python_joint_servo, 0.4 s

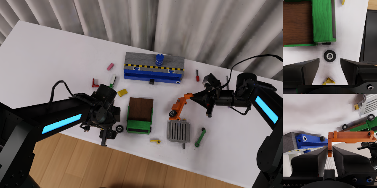R joints -6 140 97 -47 -57 -71, 456 -141 86, 8 85 -53, -93 25 27, 8. L joints -15 110 52 -26 14 -109, 293 130 41, 2 -27 -96, -100 -7 0, 43. Camera 149 6 763, 38 7 -92, 20 -98 0
right.servo_j([-0.104, 2.446, 1.697, -0.817, -0.996, -1.246])
right.gripper.move(0.008)
left.servo_j([-0.268, 1.921, 0.904, -0.449, 0.245, -1.904])
left.gripper.move(0.043)

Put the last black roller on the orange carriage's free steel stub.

right.gripper.move(0.000)
left.servo_j([-0.279, 1.967, 0.903, -0.412, 0.239, -1.906])
